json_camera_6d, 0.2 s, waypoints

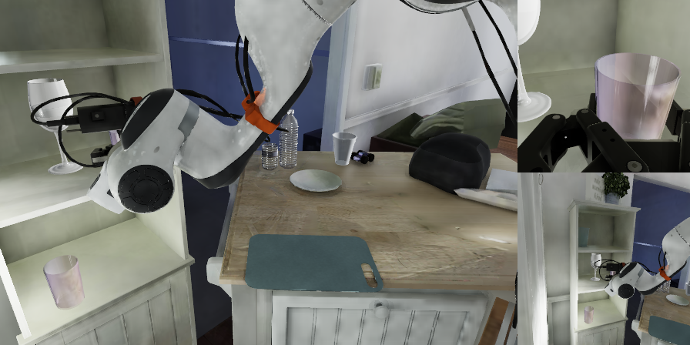R -285 -56 752, -41 -23 88, 91 -18 38, 62. Camera 496, 0 -92 -40
{"arm": {"position": [-0.285, -0.056, 0.752], "rotation": [-0.069, -0.958, -0.279, 0.910, -0.175, 0.377], "gripper": 0.062}}

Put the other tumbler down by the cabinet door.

{"arm": {"position": [-0.283, -0.060, 0.750], "rotation": [-0.063, -0.958, -0.278, 0.915, -0.167, 0.367], "gripper": 0.021}}
